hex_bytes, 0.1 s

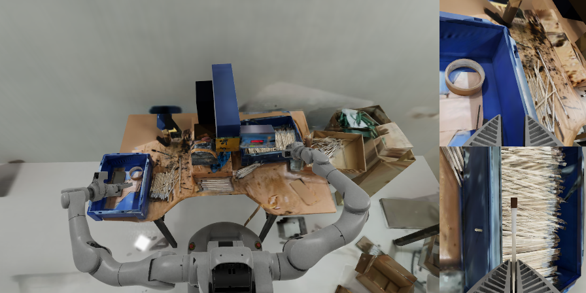R 413 1267 853, -11 75 65, -9 -66 75, 4. L -521 1266 609, 42 73 53, 90 -38 -20, 25. Camera 1445, 0 83 56, 100 0 0

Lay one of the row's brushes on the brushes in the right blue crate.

7F286D88D7C97FC7FAFFF800800800800800800C8A
